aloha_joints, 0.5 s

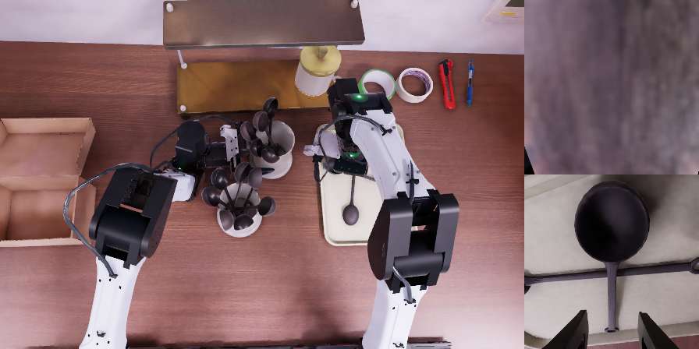R joints 5 131 106 -72 19 -66, 417 -258 61, -8 -33 -94, 96 -28 1, 33. L joints -18 149 78 61 67 9, 451 -55 50, 9 -99 -6, -100 -9 0, 84. Camera 150 2 864, 29 -5 -96, -1 -100 5
[-0.319, 2.601, 1.368, 1.066, 1.175, 0.158, 0.89, 0.095, 2.292, 1.853, -1.254, 0.325, -1.157, 0.35]

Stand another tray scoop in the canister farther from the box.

[-0.326, 2.600, 1.357, 1.077, 1.168, 0.155, 0.75, 0.094, 2.307, 1.753, -1.151, 0.322, -1.154, 0.35]
